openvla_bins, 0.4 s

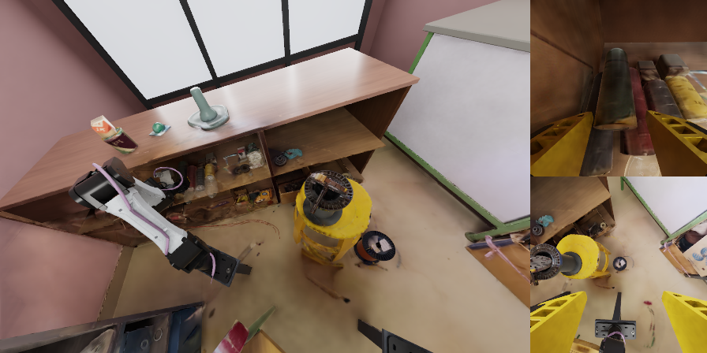R 453 40 181, 32 14 94, 92 19 -34, 94. L -465 28 806, -11 -40 91, 95 -31 -3, 66. Camera 661, -18 -57 -80

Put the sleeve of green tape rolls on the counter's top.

128 128 128 128 128 128 255 127 119 146 127 129 130 181
